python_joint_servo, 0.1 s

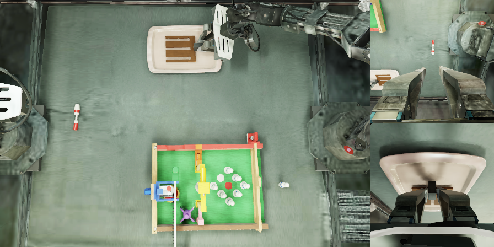R joints -44 22 17 39 33 106, 274 -64 30, -1 50 -86, -100 -2 0, 14. L joints -3 -32 9 0 112 87, 0 295 338, 1 -1 -100, 0 100 -1, 20. Camera -116 -4 858, 18 -2 -98, 0 -100 2
right.servo_j([-0.762, 0.385, 0.302, 0.680, 0.582, 1.851])
right.gripper.move(0.014)
left.servo_j([-0.047, -0.554, 0.154, 0.006, 1.947, 1.522])
left.gripper.move(0.020)

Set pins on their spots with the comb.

right.servo_j([-0.762, 0.389, 0.303, 0.686, 0.578, 1.843])
right.gripper.move(0.000)
